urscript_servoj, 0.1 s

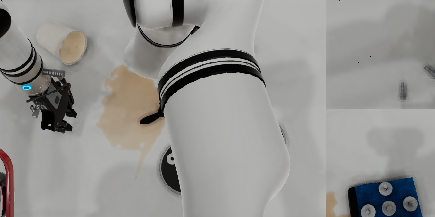R joints 97 102 -37 64 128 -21 -94, 395 -153 46, 21 -10 -97, -41 -91 0, 12. L joints -76 -101 159 48 -90 -61 -128, 363 99 54, 1 -2 -100, 98 -20 1, 20. Camera -16 -213 871, 43 15 -89, 3 -99 -15
servoj([1.6986, 1.7828, -0.6400, 1.1099, 2.2293, -0.3654, -1.6464]) # right
rq_move(204) # right
servoj([-1.3220, -1.7684, 2.7695, 0.8369, -1.5721, -1.0606, -2.2255]) # left
rq_move(172) # left

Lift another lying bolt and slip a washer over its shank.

servoj([1.6817, 1.7695, -0.6186, 1.1008, 2.2298, -0.3779, -1.6828]) # right
rq_move(196) # right
servoj([-1.3242, -1.8053, 2.7472, 0.8098, -1.5298, -1.0941, -2.2588]) # left
rq_move(173) # left
